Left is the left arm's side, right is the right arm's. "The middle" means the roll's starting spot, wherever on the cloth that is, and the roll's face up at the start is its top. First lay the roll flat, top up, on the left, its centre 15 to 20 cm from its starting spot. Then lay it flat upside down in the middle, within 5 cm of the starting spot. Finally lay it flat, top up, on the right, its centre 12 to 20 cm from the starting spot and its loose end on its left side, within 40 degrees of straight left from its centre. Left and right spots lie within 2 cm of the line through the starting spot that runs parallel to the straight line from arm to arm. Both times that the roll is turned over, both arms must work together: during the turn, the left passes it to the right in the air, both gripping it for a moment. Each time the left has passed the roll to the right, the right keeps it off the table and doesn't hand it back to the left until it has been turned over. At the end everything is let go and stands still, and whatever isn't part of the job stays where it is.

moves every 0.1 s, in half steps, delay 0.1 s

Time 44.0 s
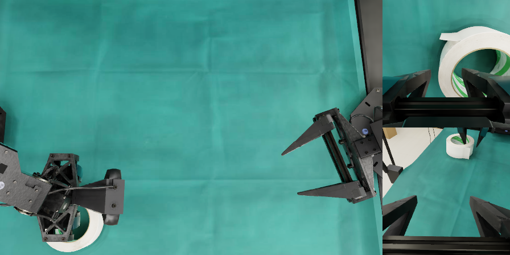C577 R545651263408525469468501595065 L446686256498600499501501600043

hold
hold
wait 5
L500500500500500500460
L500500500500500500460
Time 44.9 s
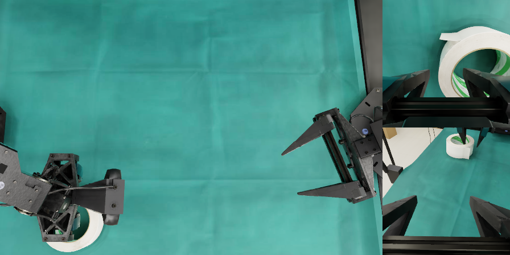C577 R545651263408525469468501595065 L446686256498600499501501600038

L500500500500500500469
L500500500500498500481
L500500500500498500481
L500500500500500500481
L500490500
L501482501
L507464504496500490490
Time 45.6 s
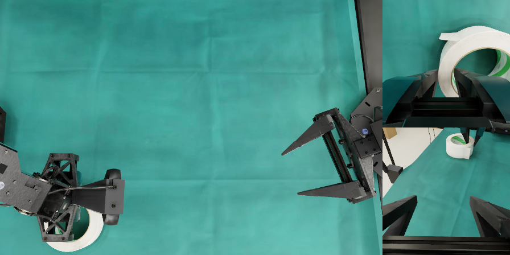C577 R545651263408525469468501595065 L445686256498600500501500600020

L514446506490500482490
L523440511486500469490
L526444520484500462490
L531448525483498458490
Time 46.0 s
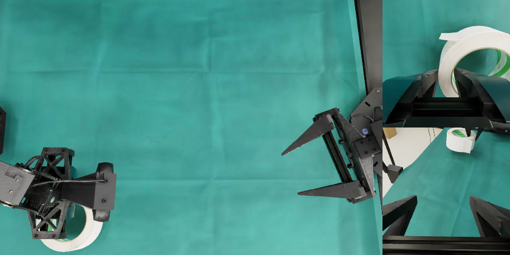C577 R545651263408525469468501595065 L447679257509599495502505600020

L537448528484498456490
L540454534486494455490
L544456535487494453490
R496500504500502500500 L547460538490492453490
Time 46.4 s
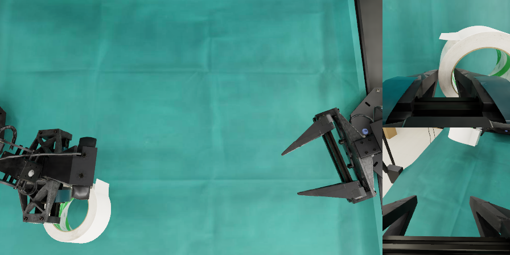C577 R545651263408525469468501595065 L452671262534593486504513599020

R490498504499502501500 L550460541490492453490
R479500510499506504493 L553460546493490453490
R468498516497510506493 L554460548494488452490
R455498523497514508493 L555464549497486452490
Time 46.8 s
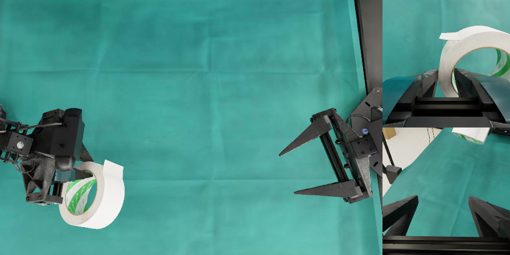C577 R543652264408524470469501595059 L461665270561578484504517599020

R445496527497516511500 L557466551500488452490
R432496534497518514494 L558466552501488453490
R425496538497518514500 L557470554503486455490
R448496527497512511500 L538480538501492470490
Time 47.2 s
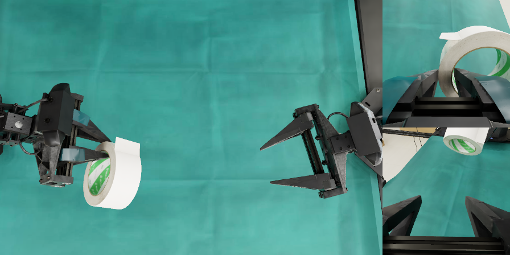C577 R534652268404519478477501597053 L469660277579561489502515599020

R449496526499510510500 L537480537504494470490
R438496529497512511500 L544480541507492465490
R451496524499510510500 L537484534506492472490
R451494524497510511493 L538482541506490469490
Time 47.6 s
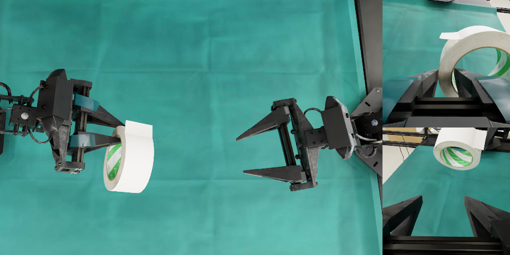C577 R522653272402513484484500599052 L476657284590544495500511599020

R445496521497510511493 L544480547508490463490
R444494523497510514500 L548478554510488459490
R455492520499508513500 L544478549510488462490
R466490514499506510500 L537480539507490467490
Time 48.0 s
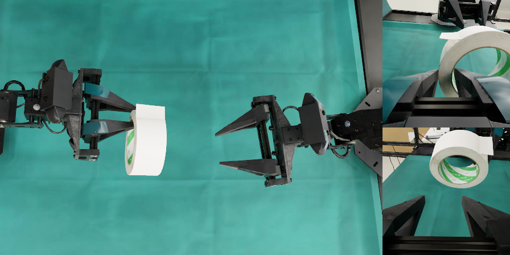C577 R514653274401508488488500599045 L482656290596528501497507600020

R475490511499504507500 L533478532506492472490
R482490510499504507500 L530476530506492475490
R487490510499504507500 L527478527506494477490
R490490507500504506500 L524478524506494480490
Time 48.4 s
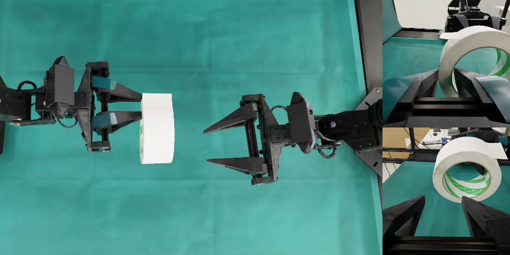C577 R510653275401504490490501599045 L487655295599514506494503600020

R490490507500502506500 L521480521504494482490
R493490507 L517482517503496486490
R494490506 L517480517503496486490
R493490507500502506500 L518480521504494484490
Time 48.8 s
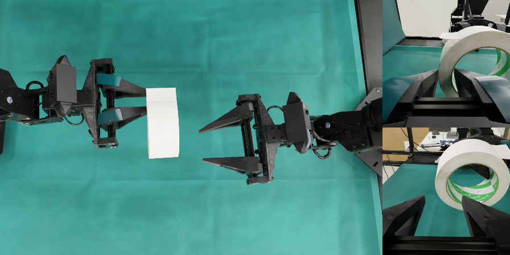C577 R508653276400503490490501600045 L488655297599508507492502600020

R494490506500502506500 L516480518506496486490
R497488506 L513482513503498489490
R500490506 L509484511500498492490
R500490506 L509486508500498494490
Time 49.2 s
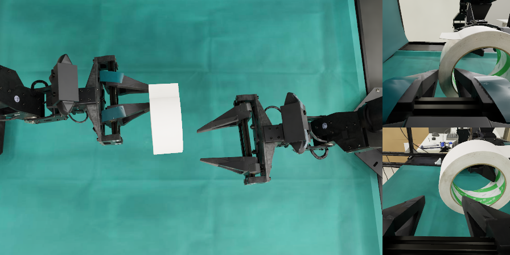C577 R507653276400502491491501600045 L490654299600504509491500600020

R500490506 L507484507500498494490
R500488506 L507486507500498494490
R501490504 L506488506
R501490504 L503492506
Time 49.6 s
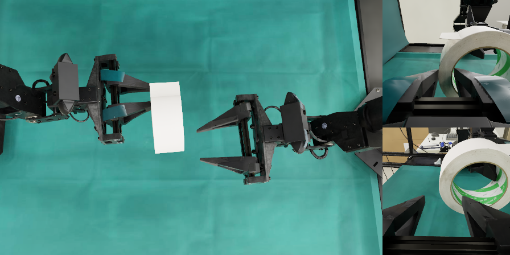C577 R507653276400502491491501600045 L491653299600502509491500600020

R501492501 L500496503
R501496501
hold
hold
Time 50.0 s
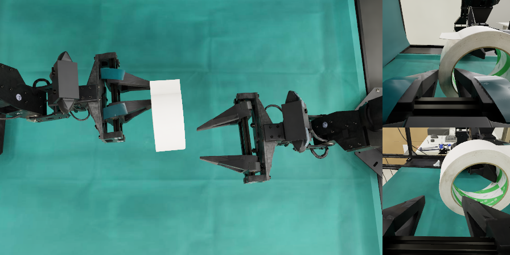C577 R507652276400500491491501600045 L491652300600502509491500600020

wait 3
R486500500
R470500502
R463504500
R463510500
R467510499497502497500
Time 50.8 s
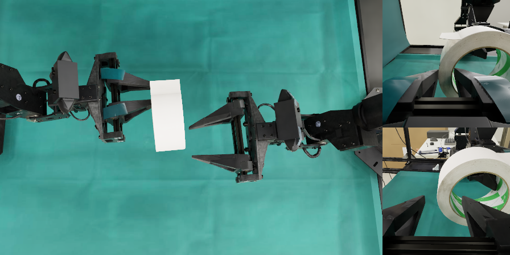C577 R503651277400499492492500600045 L491652300600501509491500600020

R475510497
R479512496
R482510496
R483510494
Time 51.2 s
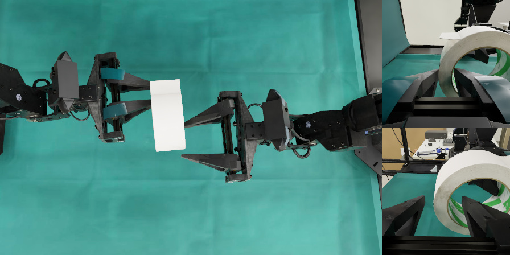C577 R499651277400499493493501600045 L491652300600501509491500600020

R482510496
R483510494
R489510494
R494510494
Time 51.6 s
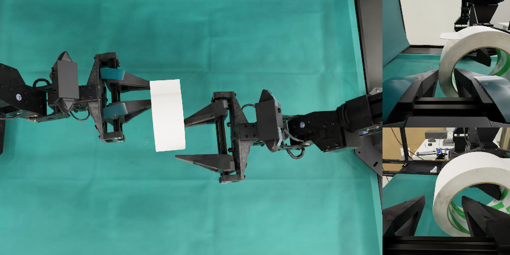C577 R497651277400499493493501600045 L491652300600501509491500600020

R497508494500500497487
R497508494500500497487
R496508496500500497493
R497508494
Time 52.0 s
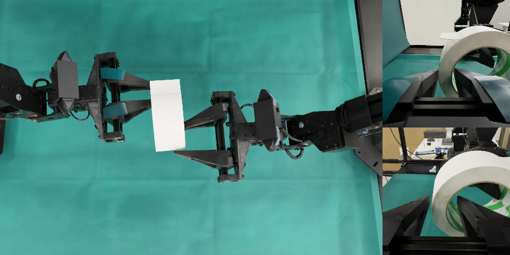C577 R496651277400500493493501600033 L491652300600501509491500600020

R500506494
R501502496
R500502500500500500467
R500502500500500500467
